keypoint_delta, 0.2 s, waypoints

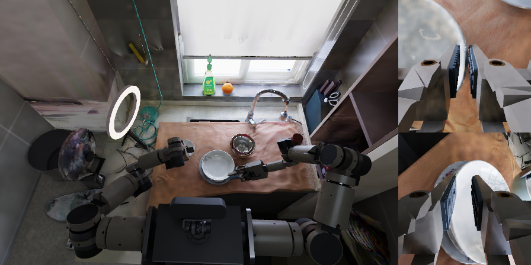R 149 1131 390, -80 60 1, -48 -65 59, 14. L -88 1154 516, 11 97 21, 24 18 -95, 8. Camera 1238, -2 87 50, 100 2 0

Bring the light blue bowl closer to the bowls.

R500500500498497503502503497 L499504500500498508504501492
